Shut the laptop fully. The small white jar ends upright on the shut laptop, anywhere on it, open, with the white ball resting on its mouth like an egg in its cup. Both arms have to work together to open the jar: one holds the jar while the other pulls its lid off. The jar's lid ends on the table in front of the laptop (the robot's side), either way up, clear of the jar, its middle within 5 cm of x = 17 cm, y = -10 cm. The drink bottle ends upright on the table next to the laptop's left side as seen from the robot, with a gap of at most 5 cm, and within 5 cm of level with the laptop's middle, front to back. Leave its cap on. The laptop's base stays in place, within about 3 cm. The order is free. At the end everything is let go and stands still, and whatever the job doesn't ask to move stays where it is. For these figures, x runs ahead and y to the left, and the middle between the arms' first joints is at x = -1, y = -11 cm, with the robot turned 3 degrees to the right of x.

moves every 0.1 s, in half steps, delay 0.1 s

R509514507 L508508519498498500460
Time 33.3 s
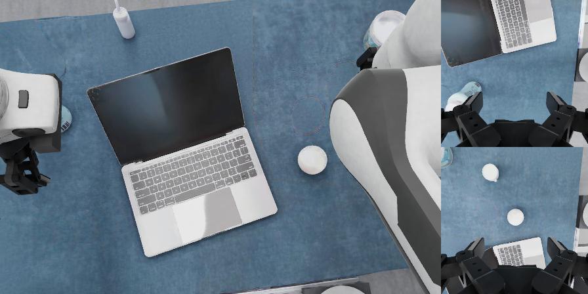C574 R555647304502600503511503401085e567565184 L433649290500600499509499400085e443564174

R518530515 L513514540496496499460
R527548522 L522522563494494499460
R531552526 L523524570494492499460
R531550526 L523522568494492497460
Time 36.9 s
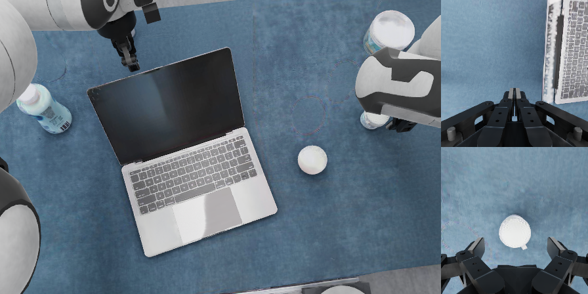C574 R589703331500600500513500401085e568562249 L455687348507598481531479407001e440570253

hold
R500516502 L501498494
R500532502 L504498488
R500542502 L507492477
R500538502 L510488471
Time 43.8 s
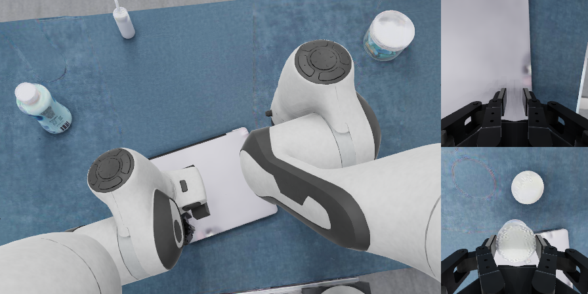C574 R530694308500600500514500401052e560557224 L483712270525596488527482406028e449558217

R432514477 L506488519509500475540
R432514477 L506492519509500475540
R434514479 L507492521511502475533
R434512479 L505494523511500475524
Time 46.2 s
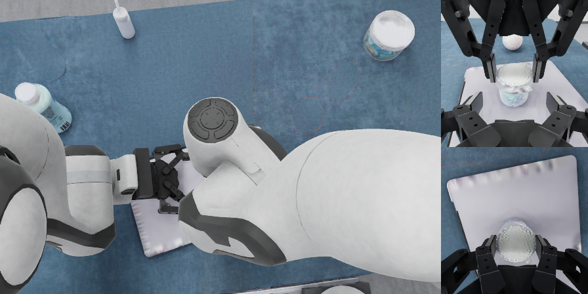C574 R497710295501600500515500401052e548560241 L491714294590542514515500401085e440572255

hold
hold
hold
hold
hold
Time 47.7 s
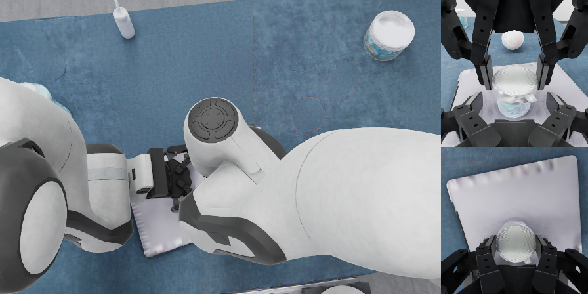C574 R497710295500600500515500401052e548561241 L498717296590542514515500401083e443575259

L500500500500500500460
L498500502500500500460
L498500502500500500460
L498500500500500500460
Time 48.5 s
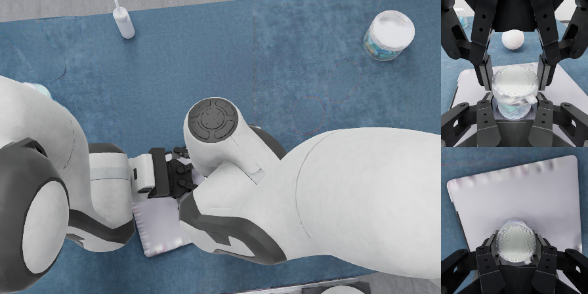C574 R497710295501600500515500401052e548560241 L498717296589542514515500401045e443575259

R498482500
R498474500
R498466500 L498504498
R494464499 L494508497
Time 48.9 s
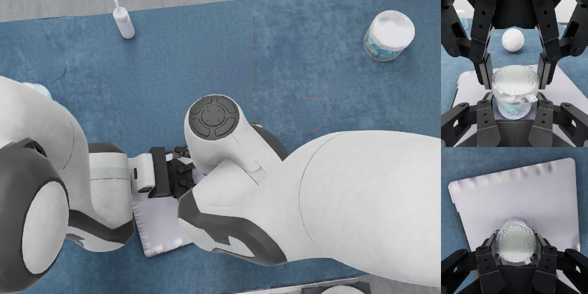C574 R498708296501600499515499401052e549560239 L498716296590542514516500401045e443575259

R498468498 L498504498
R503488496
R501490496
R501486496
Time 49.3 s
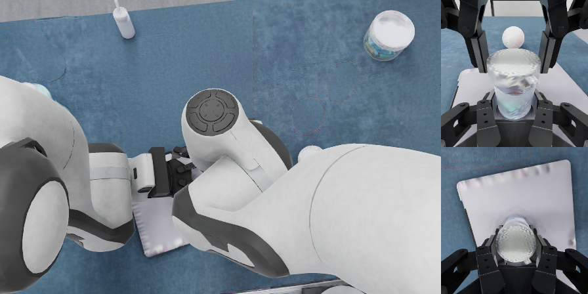C574 R497703296500600500515500401052e551559234 L498717296589542514516500401045e443575259

R501480496
R501480496
R499484496
R501490496
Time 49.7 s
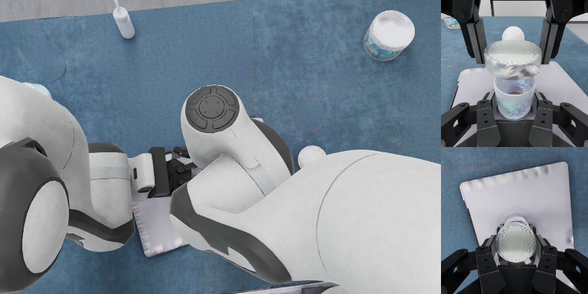C574 R497700296500600500515500401052e552558232 L498717296589542514516500401045e443575259

R501494496
R501498494
R501498494
R501498494
R499496496
R499496496
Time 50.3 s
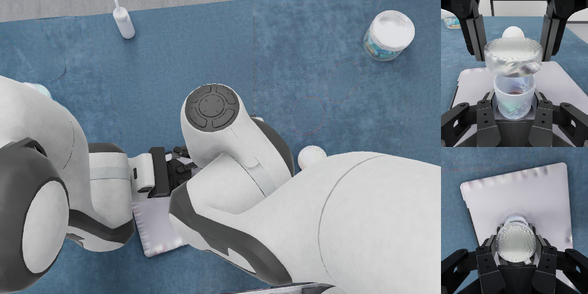C574 R497700296500600500515500401052e552558231 L498717296589542514516500401045e443575259

R501498496
hold
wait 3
R499500476 L498502498500502500540
R500504454 L498502498500502500540
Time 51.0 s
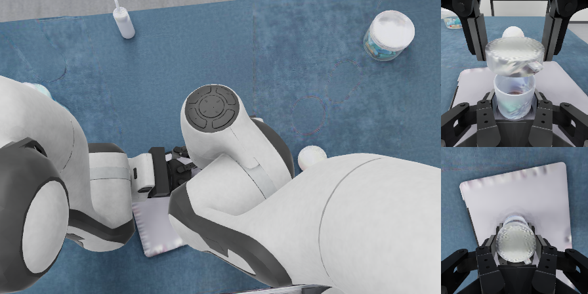C574 R497700295500600500515500401052e552558230 L498717296589542514515500401045e443575259

R499508431 L498502498500500500540
R497510429 L500498502500498500532
R497510429 L499496504502500500522
R498506455 L500496502502500500513
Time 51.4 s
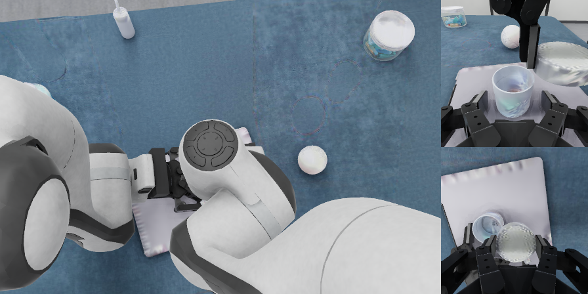C574 R497702282501600499515499401052e553557224 L498718295589543513515499401077e443575259

R498506455 L492492501
R499508447 L486488500
R498510425 L480486497
R499504445 L486488498
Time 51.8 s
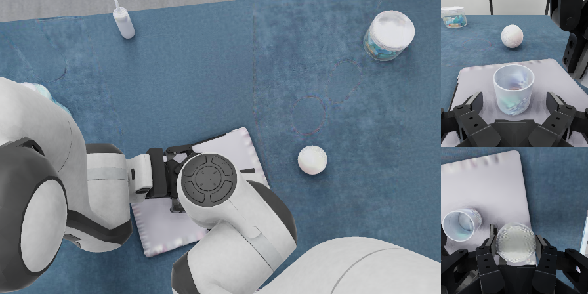C574 R496703271501600499515499401052e555557219 L496717295589543513515500401085e443574259

R498512453 L480484497
R497522449 L472480496
R495530429 L462472497
R497518449 L474478497500500500500
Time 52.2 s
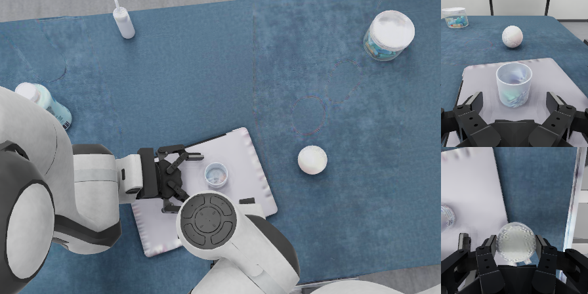C574 R496706259501600499515499401052e555557215 L492715295589543514515500401085e441572256

R497530465 L476474495498500512500
R498548471 L471466494497500522500
R498546471 L474466495498500518500
R498536488 L478460495496500516500
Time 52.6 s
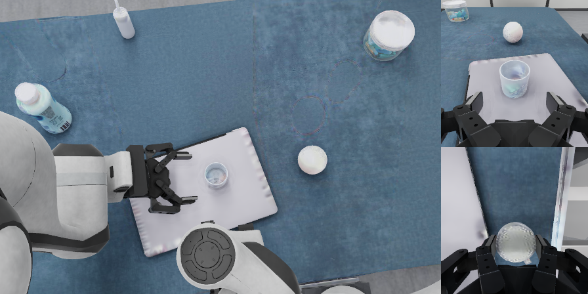C574 R496713250501600499515499401052e551558219 L486710294585552513515500401085e440566246

R496528501 L474464495495500522500
R496534497 L474444499496500528500
R496530497 L481440493497500524500
R497512504 L489468490496500516500
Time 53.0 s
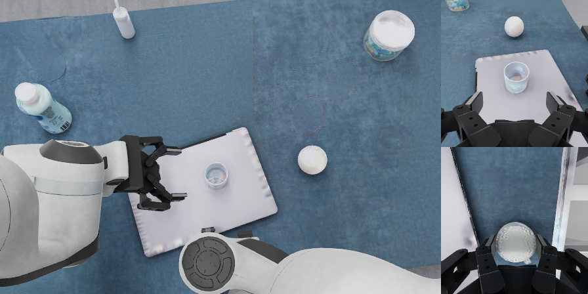C574 R496720249500600499515499401052e544559230 L481701294575565512515500401085e441559229

R496504501 L488478496496500512500
R497504496 L490476497498500512500
R498506500 L490470499498500512500
R498506500 L495474493499500510500
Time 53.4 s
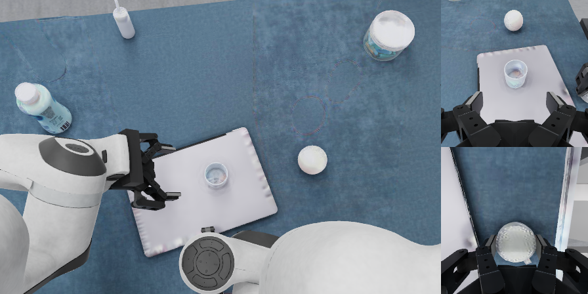C574 R496721250501600500515500401052e543560234 L478696293569572511515500401085e441557218

R496506499 L493486495499500508500
R496504497 L494488497499500506500
R498504500 L494486497499500506500
R498504500 L494484497499500506500
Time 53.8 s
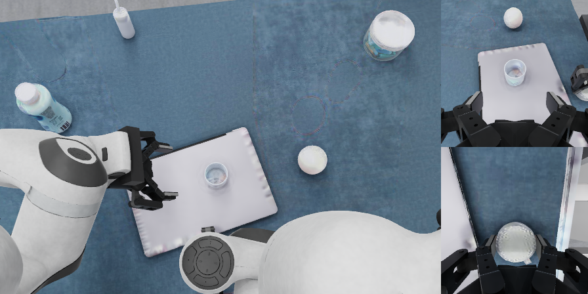C574 R496722250501600500515500401052e542561236 L477693293565576510515500401085e441556211

R498504500 L494482497499500506500
R498504498 L497488496
L496494497
hold
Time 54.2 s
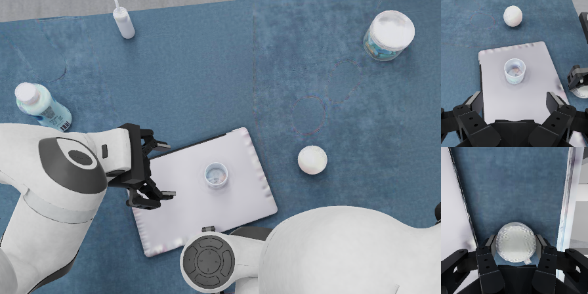C574 R496722250501600500515500401052e542561237 L476691293562578509515500401085e441556207

R496502497
hold
hold
hold
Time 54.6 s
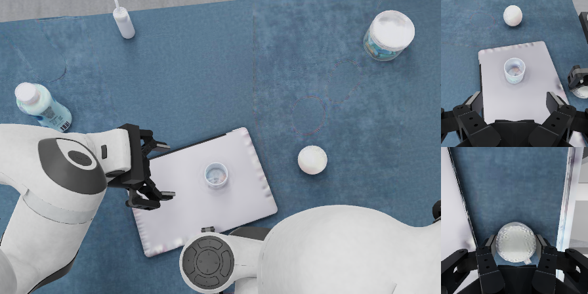C574 R496722250500600500515500401052e542561237 L476691292562578509515500401085e441556207

hold
hold
hold
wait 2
R500498500500500500514 L489498507500500502500
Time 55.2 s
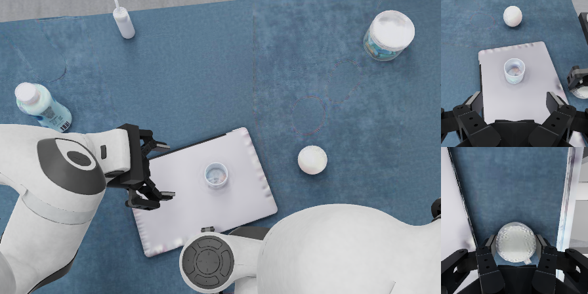C574 R496722250500600500515500401052e542561237 L476690292562578509515500401085e441556207

R500498500500500500512 L476496513499500506500
R500498500500500500512 L456490526498498512500
R502498502500500500507 L443488533496498516500
R502480502 L437486536496500518500
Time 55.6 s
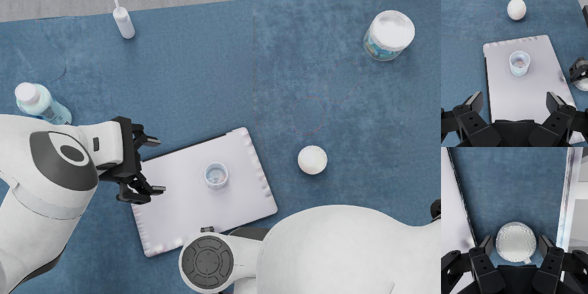C574 R496722250500600500515499401064e542561236 L470689296557581509515500401085e441556207

R502462502 L437488534496502518500
R506460503e533480400 L456494524496500512500
R517448510502498500521e550482384 L456494524498500512500
R525440523500500500521e570488386 L450492528498500514500
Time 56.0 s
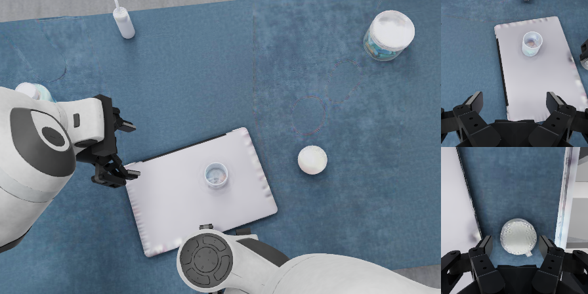C574 R495717251500600500515500401066e546559226 L458687302548587507515500401085e440556208

R527444528500500500518e569492408 L450490530498500514500
R531462536500500500509 L458494527496500512500
R538482547 L459496523496500512500
R546484561 L450492530496500514500
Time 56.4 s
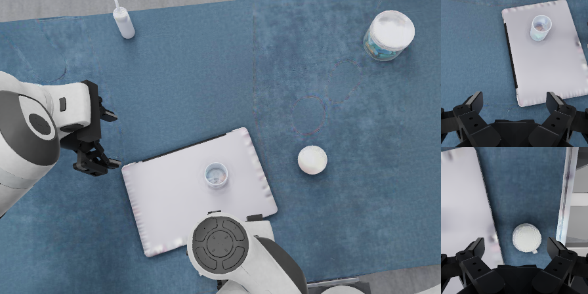C574 R500708257500600500515500401085e557557210 L449685307539592506515500401085e440556210

R529484538 L469494520497500508500
R528490532 L471496518497502508500
R535496541 L465496522499502510500
R550494563 L450492530498500514500
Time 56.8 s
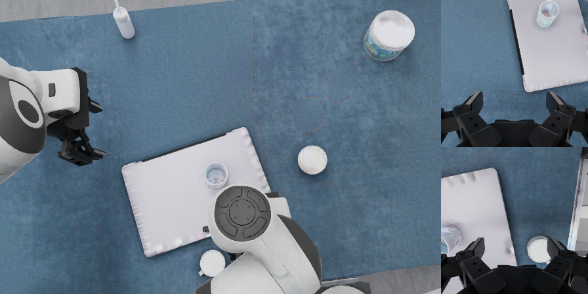C574 R507705266499600500515500401085e559557210 L441683311533594505515500401085e440557212

R533496541 L469496520499500508500
R528496532 L472498516499500508500
R537496537 L463496521498500512500
R555494558 L447492531498500514500
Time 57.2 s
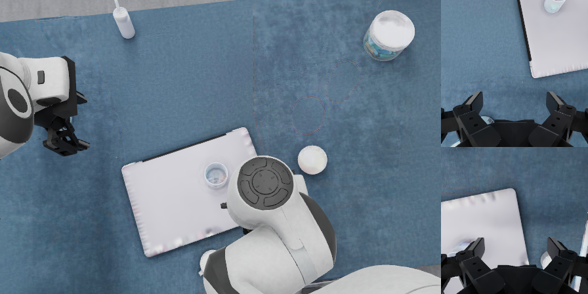C574 R514704275500600500515500401085e559557211 L433682314525597504515500401085e439557215

R535496539 L469496522497500508500
R530498530 L471496518497500508500
R540496534 L463494521498500512500
R562494551 L449490532498500514500
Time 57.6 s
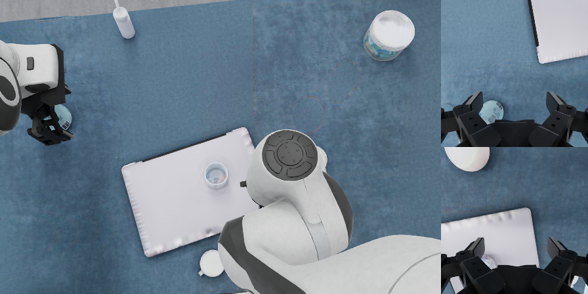C574 R522704283500600500515500401085e559557214 L425680319518598503515500401085e438557218

R538496533 L469498520497500508500
R533498527 L473498519497500508500
R542496532 L465494524499500510500
R564494547 L449490532498500514500
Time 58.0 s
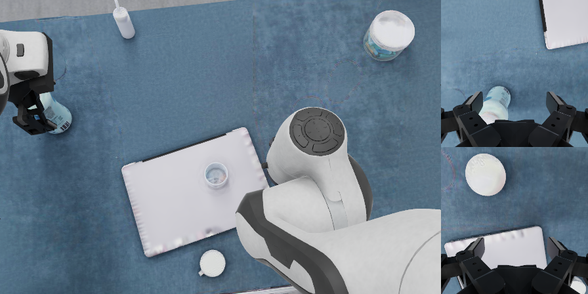C574 R531703291500600501515501401085e559557217 L418679323511599502515500401085e436558222

R542498530 L467498520497500508500
R529498522 L478500515497500506500
R532498520 L478498515499500506500
R545496528 L471494520499500508500
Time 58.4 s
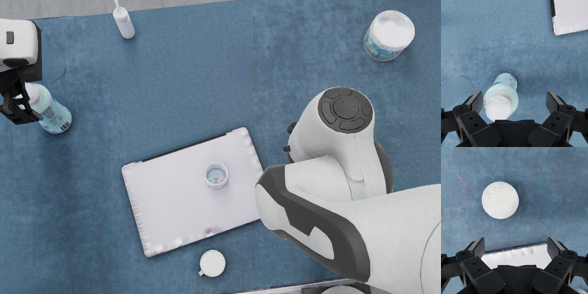C574 R540702297500600500514501401085e560556220 L411677326504600500515500401085e435558225

R537498523 L476498517
R522498517 L484500512499500504500
R511498508 L491502507
R513500506 L493500507
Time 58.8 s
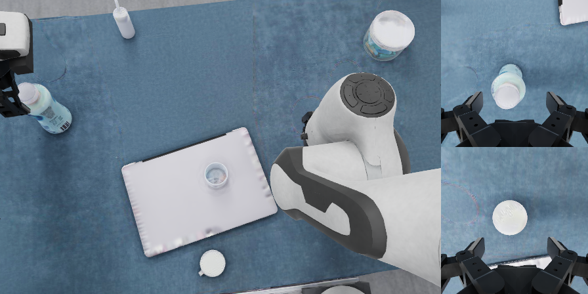C574 R546701302500600500514501401085e560556222 L406676329501600500515500401085e434559227

R513500506 L493500509
R517498510 L490500511
R515498510 L491502509
R513498508 L493502507
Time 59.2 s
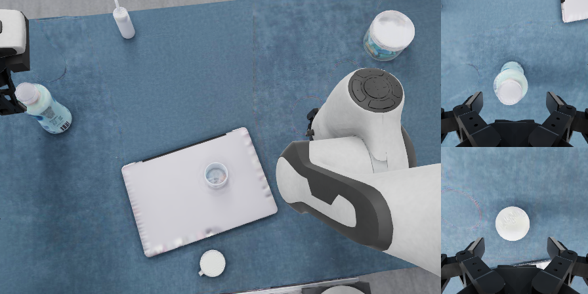C574 R549701304500600500514501401085e561556223 L405676330500600500516500401085e434559228

R513500506 L493502507
R511500506 L493502507
R506500503 L495502505
L499502504
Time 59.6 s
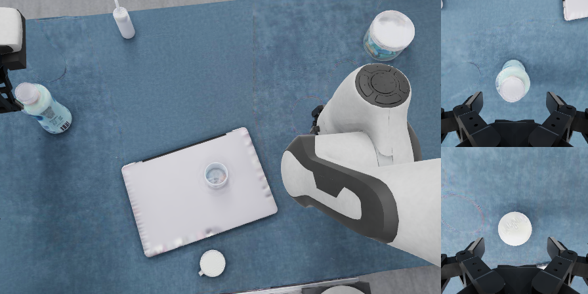C574 R551701305500600500514500401085e561556224 L403676331500600500516500401085e433559228

hold
hold
hold
hold
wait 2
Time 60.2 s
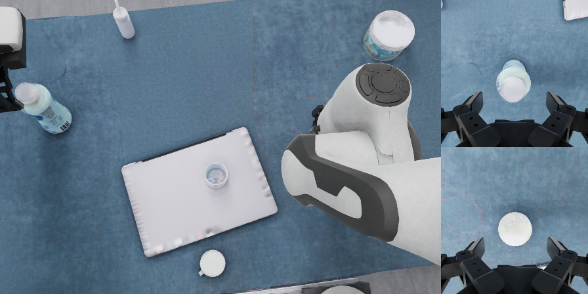C574 R551701305500600500515500401085e561557224 L403676331500600500515500401085e433559229

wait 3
R500516500 L500518502
R500532500 L500536502
R500554500 L498562502
R500564502 L498570502
